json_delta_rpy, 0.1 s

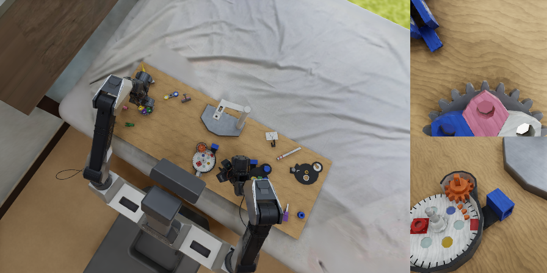R 294 -99 106, 21 49 -85, 89 -45 -4, 28. L 374 398 57, -3 0 -100, 28 -96 0, 63. Camera 148 -81 1229, 20 11 -97, 49 -87 0

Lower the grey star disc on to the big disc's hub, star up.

{"right": {"position": {"x": -4.1, "y": -21.9, "z": 9.7}, "rotation": {"roll": -0.6, "pitch": 0.9, "yaw": -5.0}, "grip": 0.28}, "left": {"position": {"x": -7.8, "y": -18.5, "z": 5.2}, "rotation": {"roll": 0.0, "pitch": 0.5, "yaw": -1.3}, "grip": 0.24}}
